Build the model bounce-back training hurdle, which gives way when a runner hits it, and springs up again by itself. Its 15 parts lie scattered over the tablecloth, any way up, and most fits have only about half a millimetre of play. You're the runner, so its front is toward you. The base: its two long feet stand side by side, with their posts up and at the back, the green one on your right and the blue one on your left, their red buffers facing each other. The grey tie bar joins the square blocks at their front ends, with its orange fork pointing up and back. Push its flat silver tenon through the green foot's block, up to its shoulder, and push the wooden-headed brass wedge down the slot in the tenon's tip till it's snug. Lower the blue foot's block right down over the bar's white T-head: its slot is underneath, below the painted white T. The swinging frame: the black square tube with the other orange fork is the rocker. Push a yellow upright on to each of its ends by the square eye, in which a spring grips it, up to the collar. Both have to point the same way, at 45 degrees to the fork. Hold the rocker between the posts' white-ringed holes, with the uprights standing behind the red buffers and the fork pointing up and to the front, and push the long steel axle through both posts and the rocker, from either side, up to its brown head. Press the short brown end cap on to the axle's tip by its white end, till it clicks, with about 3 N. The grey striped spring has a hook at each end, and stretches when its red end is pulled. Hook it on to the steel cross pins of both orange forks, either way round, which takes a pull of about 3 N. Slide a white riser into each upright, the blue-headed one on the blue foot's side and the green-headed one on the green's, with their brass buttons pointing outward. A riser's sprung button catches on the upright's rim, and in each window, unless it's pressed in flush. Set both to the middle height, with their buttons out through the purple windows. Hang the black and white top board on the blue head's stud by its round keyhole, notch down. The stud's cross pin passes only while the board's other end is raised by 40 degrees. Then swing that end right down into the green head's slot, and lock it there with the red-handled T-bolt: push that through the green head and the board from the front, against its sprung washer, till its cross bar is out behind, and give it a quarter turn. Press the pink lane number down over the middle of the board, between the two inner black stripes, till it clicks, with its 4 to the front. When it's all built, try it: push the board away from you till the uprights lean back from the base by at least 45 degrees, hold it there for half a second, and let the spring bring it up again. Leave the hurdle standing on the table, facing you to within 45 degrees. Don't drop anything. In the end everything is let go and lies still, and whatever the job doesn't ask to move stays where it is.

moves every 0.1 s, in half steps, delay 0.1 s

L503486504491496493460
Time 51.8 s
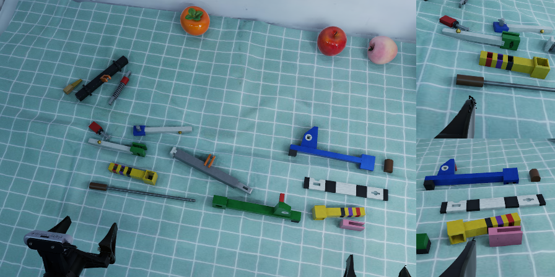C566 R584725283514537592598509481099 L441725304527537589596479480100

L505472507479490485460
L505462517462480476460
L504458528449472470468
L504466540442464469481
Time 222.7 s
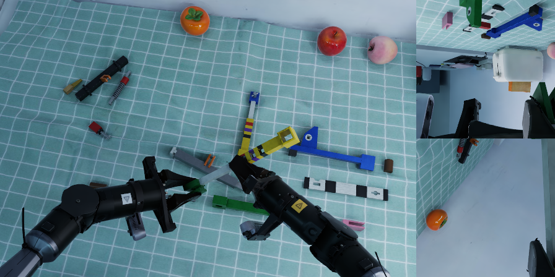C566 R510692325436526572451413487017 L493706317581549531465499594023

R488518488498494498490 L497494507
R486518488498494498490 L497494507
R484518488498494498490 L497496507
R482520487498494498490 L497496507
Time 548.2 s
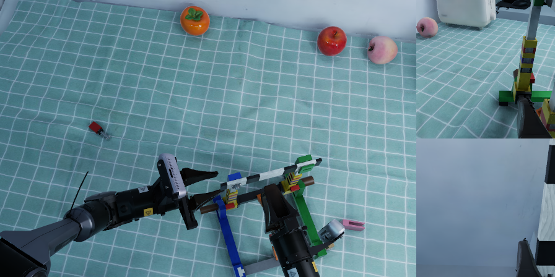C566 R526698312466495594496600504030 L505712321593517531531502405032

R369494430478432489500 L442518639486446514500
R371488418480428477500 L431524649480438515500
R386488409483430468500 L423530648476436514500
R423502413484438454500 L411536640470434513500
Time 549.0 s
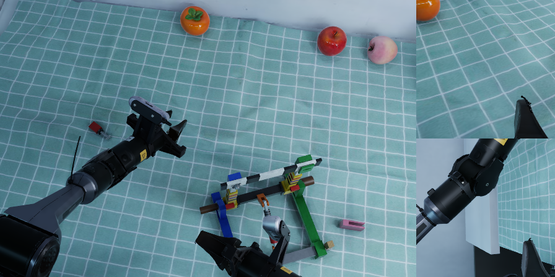C566 R497696287420532551534594494026 L481723364552545573583494445034

R550488421515462441500 L343578578438408508500
R578490445514478439500 L360552559451418500500
R596494466512488439500 L388530545465430494500
R595498489508502448500 L398510531472432490500
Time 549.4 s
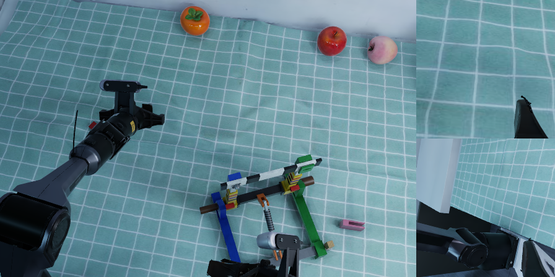C566 R505693277425554539562578512026 L459734377515569571599488491034

R587500498505508459500 L392502524474430490500
R557502501502508475500 L393514503466426487500
R533502501500506488500 L400526486457426485500
R516502499497502494500 L422536466448430482500
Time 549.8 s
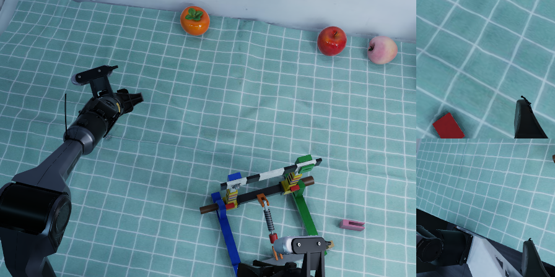C566 R516692276438566542577563514026 L442735382493579561594485531034

R510502496 L440536453446434478500
R508500497 L463530445445440474500
R508502497 L479524443447446472500
R506502497 L494514448455460475500
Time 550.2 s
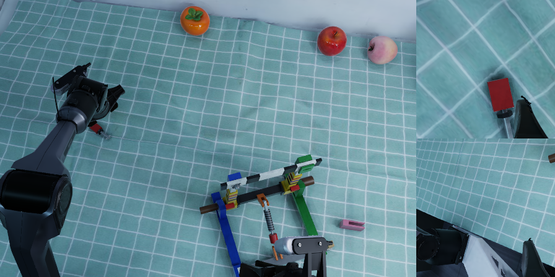C566 R517692276439567542578561514026 L432741376485594532575490565034

R504500497 L501508457464470479500
L502502473478484487500
L500500486489490494500
L499498492496496499500
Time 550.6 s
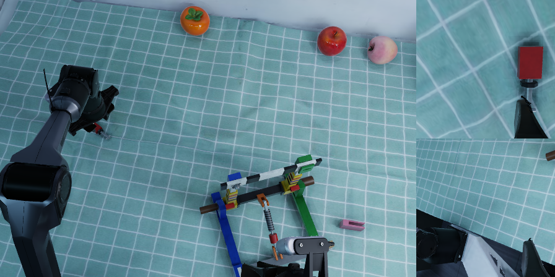C566 R518692276439568542578561514026 L432742370492599513564496577034

L499498496
L497498496
hold
L498512500
L496526503
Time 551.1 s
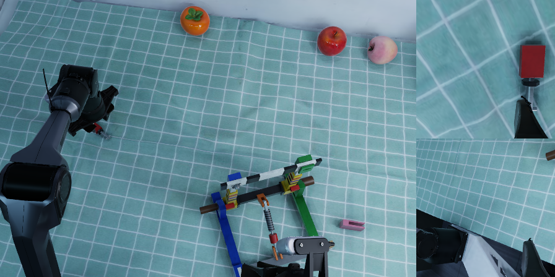C566 R518692276439568542578561513026 L432742370492599512563496578034

L495542505
L492552503
L492552503
L494548503
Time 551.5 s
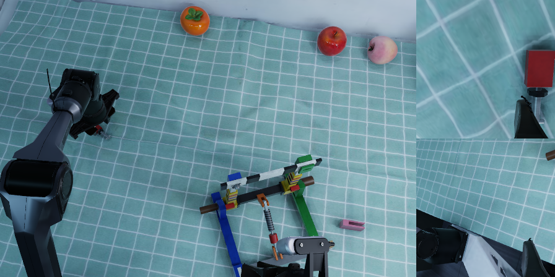C566 R518692276439568542578561513026 L431748370492599511563497578034

L496536503
L496528501
L496516501
L496510499
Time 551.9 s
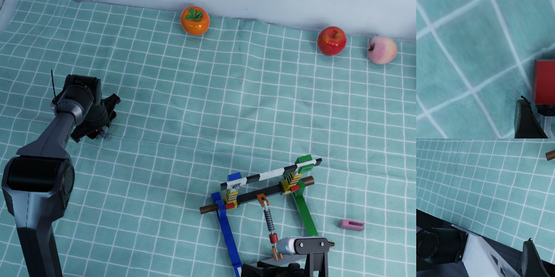C566 R518692276439568542578561513026 L431753371492599511563496578034

L498506498
L498506498
L498506498
L498506498
L498506498500500500465
L498504498500500500465
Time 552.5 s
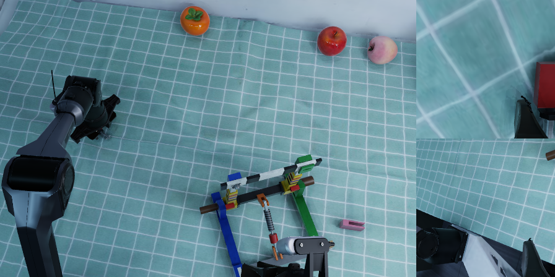C566 R518692276439568542578561513026 L431754371492599511562496578027

L498502500500500500480
L500502500500500500482
L500502500498500500482
L500502500498500500482
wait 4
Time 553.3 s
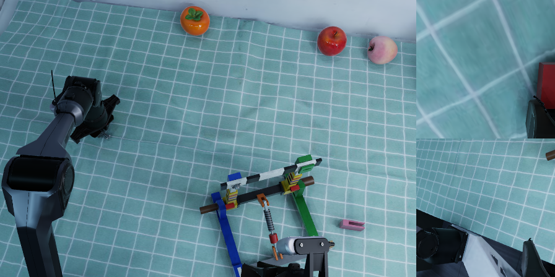C566 R518692276439568542578561513026 L431754371492599511562496578019

hold
hold
hold
L502482502
L507464503502502500490
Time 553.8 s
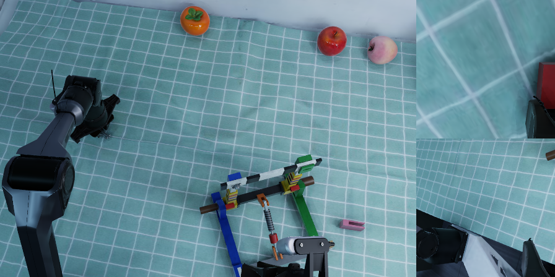C566 R518692276439568542578561513026 L431754371492599511562496578019

L526440500506514497490
L544420499510526496490
L581404497519548493490
L614398494525566490490
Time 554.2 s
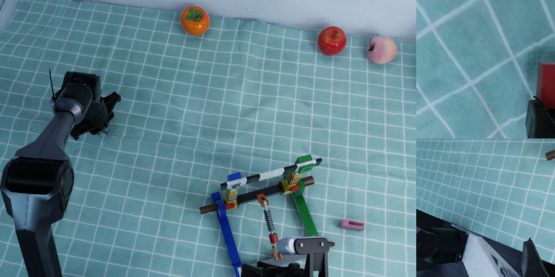C566 R518692276439568542578561513026 L433748371493599512567495574019

L633398480527578490490
L637404472529584491490
L638404461533584491490
L635404456535584488490
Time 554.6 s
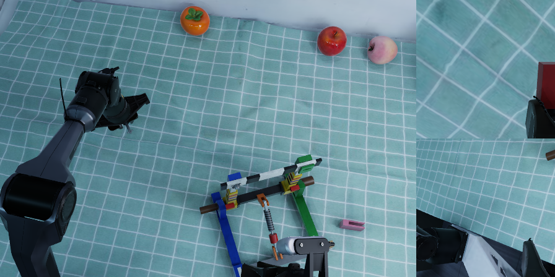C566 R518692276439568542578561513026 L453734367506597524590485540019

L633402444538582486490
L628400437540582483490
L624398427543580481490
L619396420545578480490
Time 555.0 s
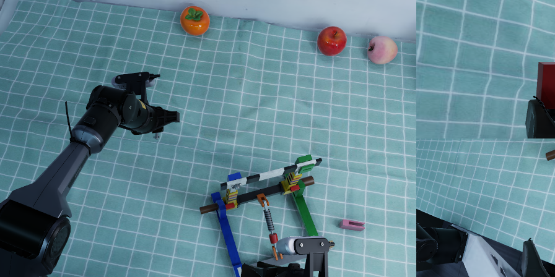C566 R518692276439568542578561513026 L474721357527591532596474493019

L609396411547576480490
L602394404549574480490
L591394398553572479490
L584392393557570479490
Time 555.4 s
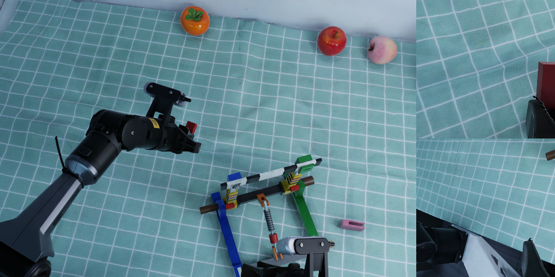C566 R518692276439568542578561513026 L491707343550579535581472448019

L571392387561568478490
L562392383563564478490
L549396379565560477490
L539398376567558475490
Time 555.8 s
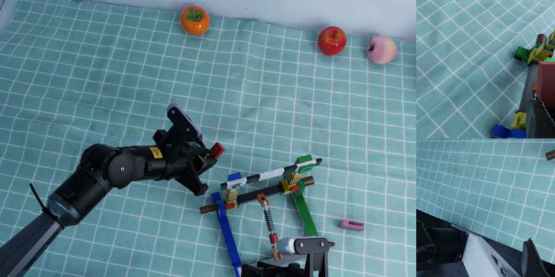C566 R518692276439568542578561513026 L502692324571562533551486415019

L526420376564554480490
L521442377562552482490
L518496384552550494490
L517542392545550503490
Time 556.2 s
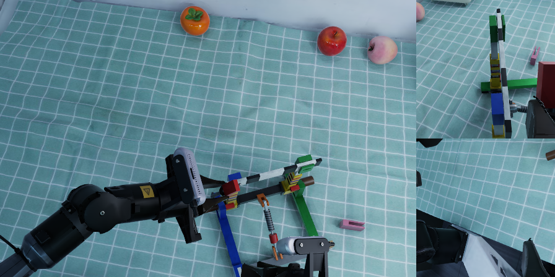C566 R518692276439568542578561513026 L507683304586545524521513403019

L510574401538546512490
L505584408535544515490
L498566427528534512490
L495548444523526506490
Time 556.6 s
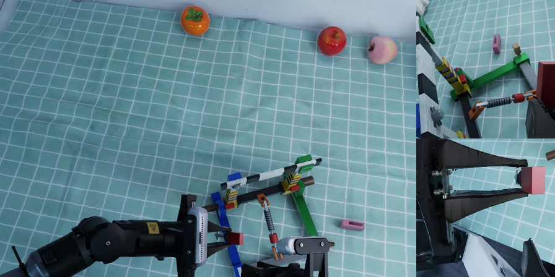C566 R518692276439568542578561513026 L509697287586550509491532406019

L495518468514514500490
L497498484508506497490
L499486492505502495490
L499484494503500493490
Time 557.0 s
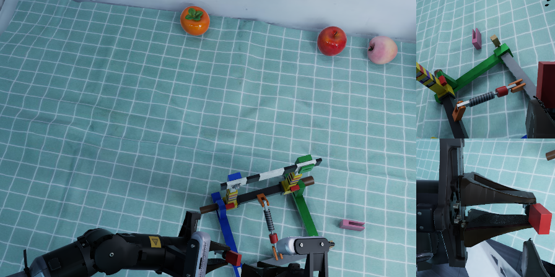C566 R518692276439568542578561513026 L508703282585553504481537409019

L499484496503500493490
L497484496503500493490
L499488496
L499494496
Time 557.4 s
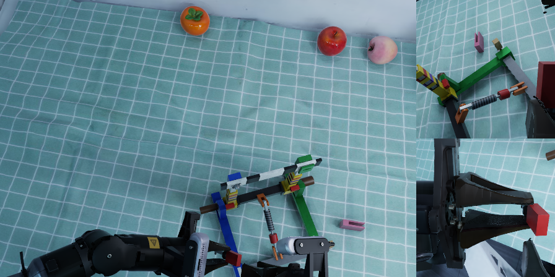C566 R518692276439568542578561513026 L508701282586551505482539410019

hold
hold
hold
hold
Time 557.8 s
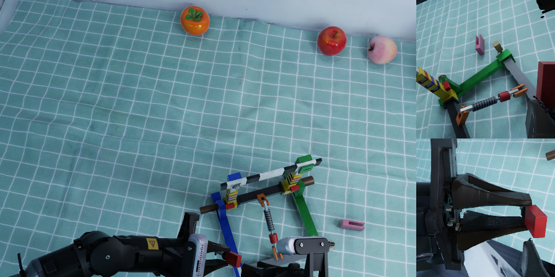C566 R518692276439568542578561513026 L508701282586550505482539410019

R491510508
R482516515502502498500
R473526523
R468534526
R467538524
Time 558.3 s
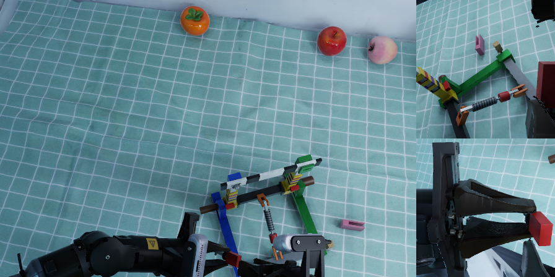C566 R516693278439567543577562512026 L508701282586550505482539410019

R473538523
R481530517
R484526515
R491520510
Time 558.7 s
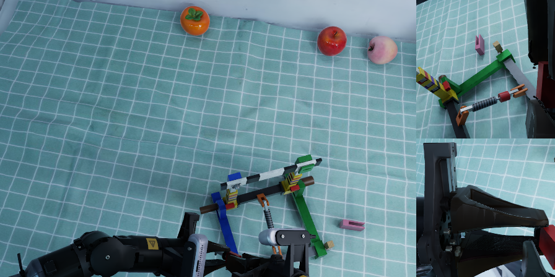C566 R512697280439567543577562512026 L508701282586550505482539410019

R495516507
R499514506
R499512506
R499512504
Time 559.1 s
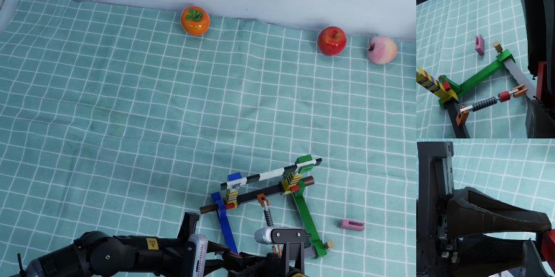C566 R511698281440568543578562512026 L508701282586550505482539410019

R499512504
R498510502502500498474
R498506502502500498474
R498502500500500500488
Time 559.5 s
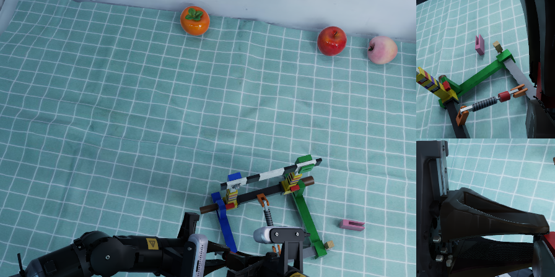C566 R511700281440568543578561512011 L508701282586550505482540410019

R500502500500500500491
R500500500498500500491
R500500500498500500491
R500500500
hold
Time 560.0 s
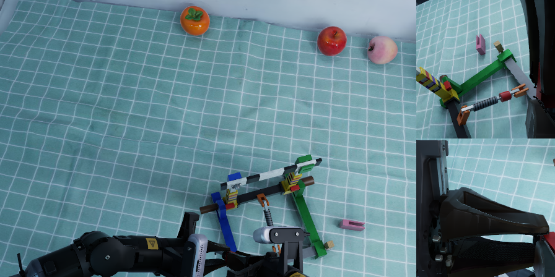C566 R511700282440568543578561513010 L508701282586550505483540410019

hold
hold
L500500500498500500514
L500500500500500500512
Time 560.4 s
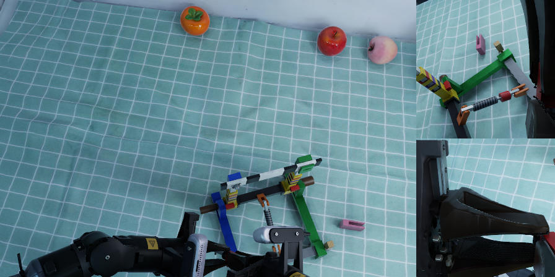C566 R511700282440568543578561513010 L508701282586550505483540410020

L500500500500500500509
hold
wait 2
L486492500
L473486498
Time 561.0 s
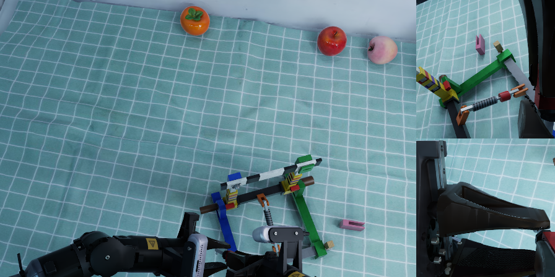C566 R510700282440568543578561512009 L508701282587550505483539410029

L459478497
L451476498
L465484500
L482494501
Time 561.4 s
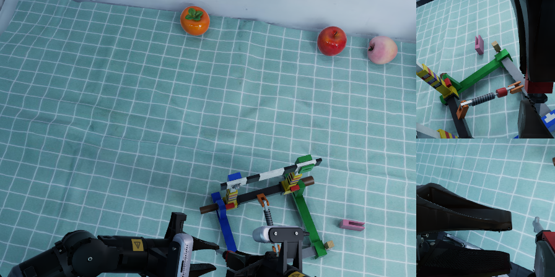C566 R511700282441568543579561512009 L502697280587549504483539409029

L493498505
L497498507
L497496507
L499496506
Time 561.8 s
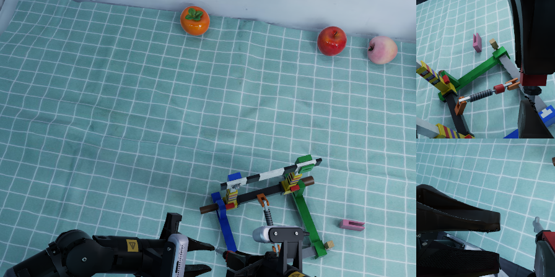C566 R511700282441568543579561512009 L501697280587550504482538409029

L499496504
L498496502
L500498502
hold
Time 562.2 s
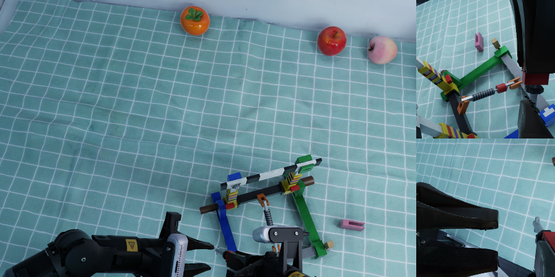C566 R511700282441568543579561512009 L500697281587550505482539410029

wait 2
R513496508502512512492 L486488514494494503492
R529494518504524524492 L472476529490488504492
R549494527503536544492 L469458548483484505500
R564494534505544556492 L475446557479482507500
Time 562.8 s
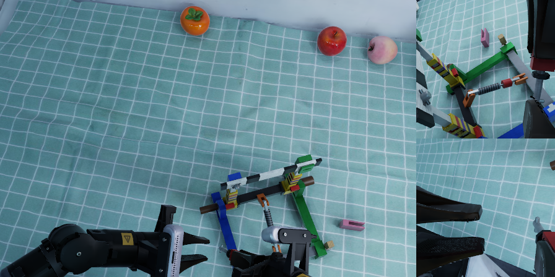C566 R513699283439564547575566506009 L498693284586551508487536408022

R564502532504544564492 L509436565475482510500
R559506529503540566492 L538436573472480513500
R542510532503532568492 L564442585472476513500
R524508537507528568492 L579448588473472510500
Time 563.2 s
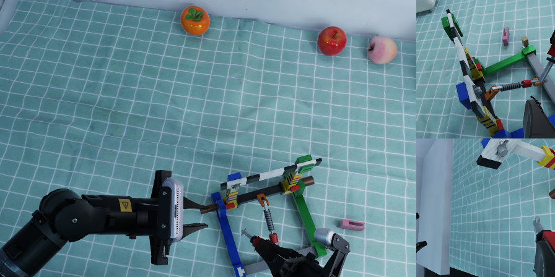C566 R524700288436542564548587491009 L500680297583555512497526403022

R516496536513524565492 L591458588473470508500
R516488534514524561492 L597462588477468506500
R548490545520538549492 L599476583478466504500
R582494558523552541492 L600488577478466504500
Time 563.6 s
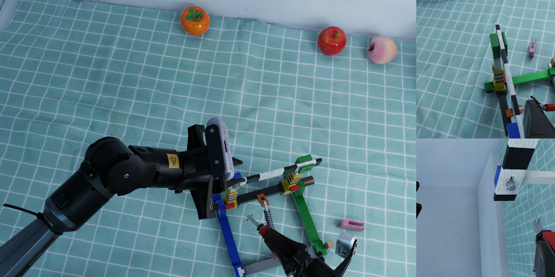C566 R527700293435515575513599492009 L515671313578560519514513402022

R615500560525562526492 L584528555481474507500
R631502556525564516492 L571564535484482513500
R608500551519554507492 L546600511487494520500
R578500546514540502492 L530616497489502522500
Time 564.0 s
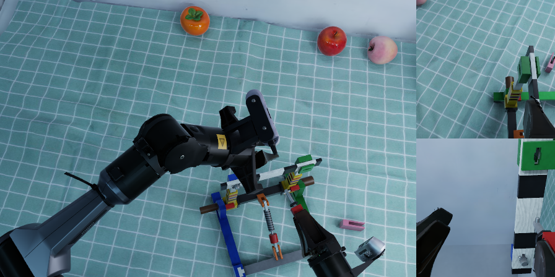C566 R543700303461497592496600502009 L528676322572566523528504404022

R543500538508524501492 L516600489493504517500
R521500531506512501492 L512586488494506515500
R505498517 L509552490498506511500
R499492508 L509528494501504506500
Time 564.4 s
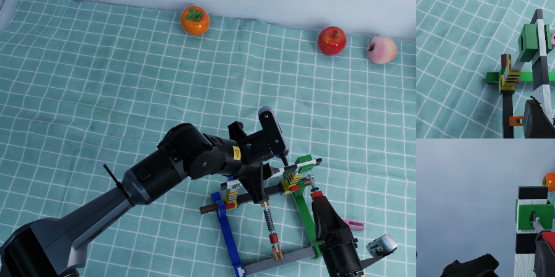C566 R551701309475494597496600505009 L530690321565574519527501404022

R500492502 L508514497
R502494502 L507512495
R502494502 L507512495
R500496500 L507512495
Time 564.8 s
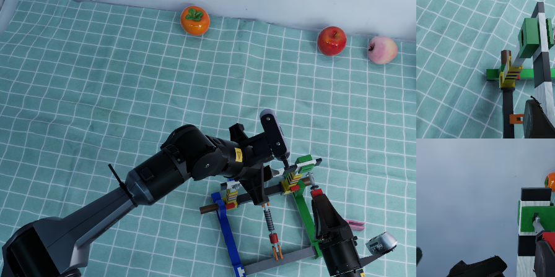C566 R551701310474493596496600506009 L530691321564574519527502404022

L506510497
L502508500
L500504500
hold
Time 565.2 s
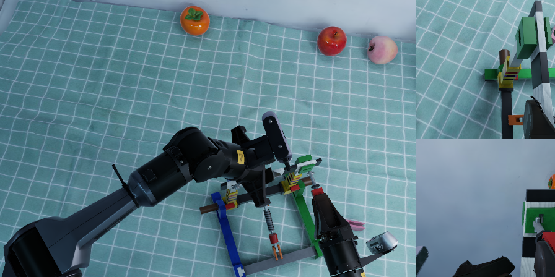C566 R551700310475491596496600508009 L531693320564575519526502403022

hold
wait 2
L509512503498502498500
L519522503
L525532506
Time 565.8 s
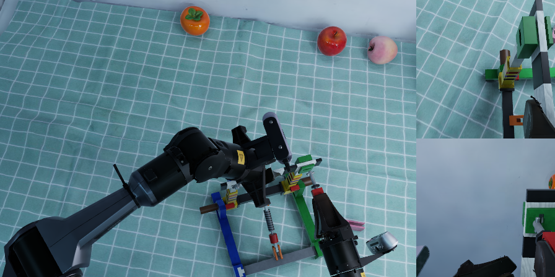C566 R551700310475491596496600508009 L531694321564575518525502403022

L527534506
L525526502
L520518501
L514508500
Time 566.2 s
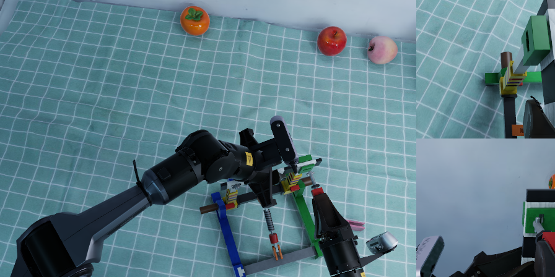C566 R551700310475491596496600508009 L535699322564575518525502403022

L508502499
L504498497
L504496497
L504496497
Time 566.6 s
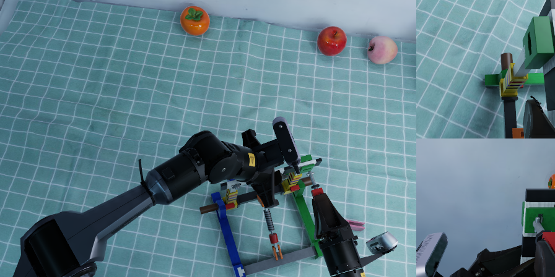C566 R551700310475491596496600508009 L536701322563575518525502403022

L504496497
L502496498497500496478
L502496500500500498478
L500498500500500498491
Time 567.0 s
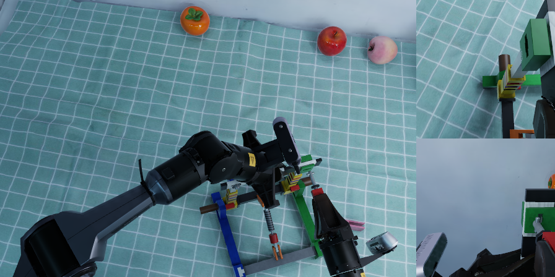C566 R551700310475491596496600508009 L536700322564575517525501403007

L500498500500500500495
L500498500500500500495
L498498500500500500495
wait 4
R498504502498500498492
R495508507495500497492
R495506507
R495504509
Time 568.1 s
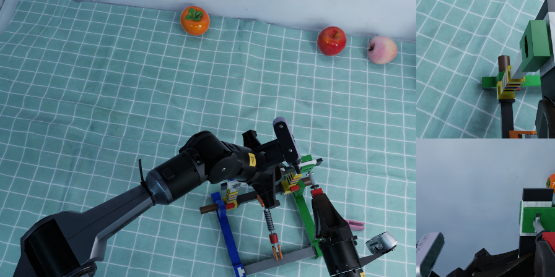C566 R551701310475492596497600507009 L536700322564574517525501403006

R495500509
R497498507
R497496505
R497496505
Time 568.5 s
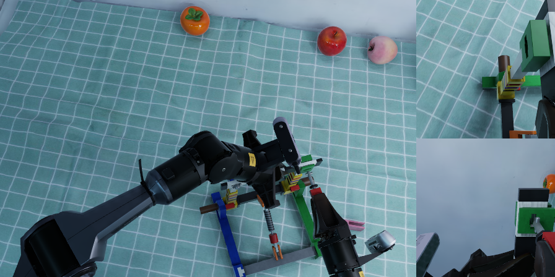C566 R550702311475493597498600506009 L536700322564574517525501403006

R495498505
R497498505
hold
hold
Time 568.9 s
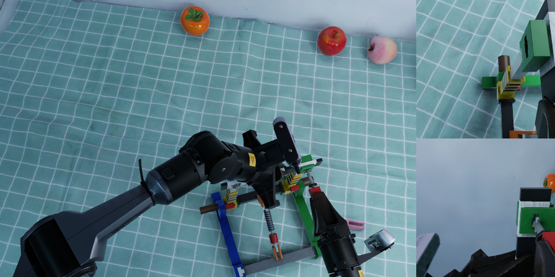C566 R550701311475494596497600506009 L536700322564574517525501403006

hold
hold
hold
hold
